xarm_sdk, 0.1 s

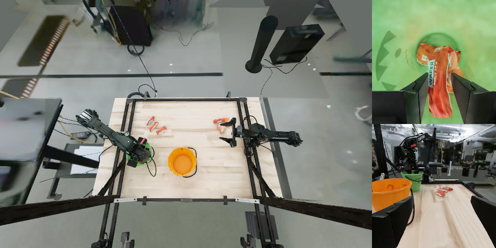R 22 -217 195, 10 99 0, 99 -10 4, 80. L -99 297 93, 0 1 -100, -96 29 1, 28. Camera -287 -14 1044, 39 2 -92, 0 -100 -1
right.set_servo_cartesian([21.5, -217.1, 195.3, 87.0, -88.0, 177.2])
right.set_gripper_position(850)
left.set_servo_cartesian([-98.7, 296.8, 92.8, 179.7, 0.8, -106.8])
left.set_gripper_position(301)

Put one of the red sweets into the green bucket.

left.set_servo_cartesian([-99.5, 296.7, 86.4, 179.5, 0.6, -106.6])
left.set_gripper_position(0)
